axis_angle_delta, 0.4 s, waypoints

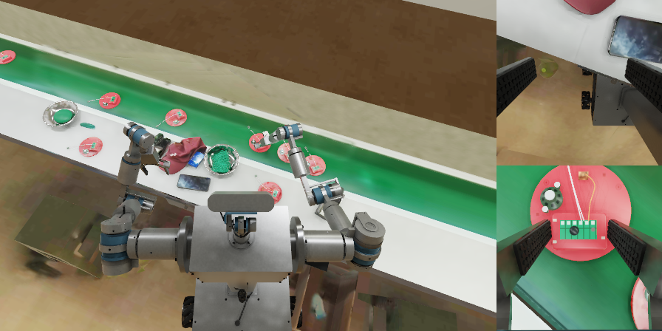R 660 -103 11, 40 17 -90, 36 -93 -2, 63. L 407 409 141, -2 -2 -100, 2 -100 2, 93. Camera -187 -8 1364, 47 -1 -88, 1 -100 2

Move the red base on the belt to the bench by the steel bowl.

right position: 0.1 -0.1 0.5; rotation: -0.83 -0.53 0.16 0.2; gripper: 4.6
left position: 0.0 0.0 0.0; rotation: -0.43 0.57 0.70 0.1
